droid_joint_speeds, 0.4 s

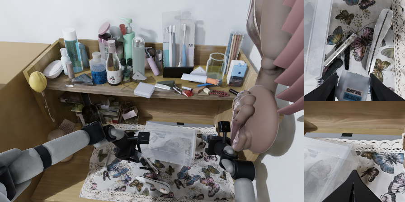R joints 5 12 8 -116 13 48 -18, 586 -207 129, 85 29 -45, 23 -96 -18, 0. L joints -49 45 -58 -92 14 16 -58, 473 94 122, -2 -54 -84, -100 4 -1, 40. Camera 29 19 803, 76 4 -65, 7 -100 2

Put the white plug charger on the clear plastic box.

[0.00, 0.00, 0.00, 0.00, 0.00, 0.00, 0.00, 1.00, 0.02, -0.26, 0.09, -0.01, 0.31, 0.72, 0.53, 0.72]
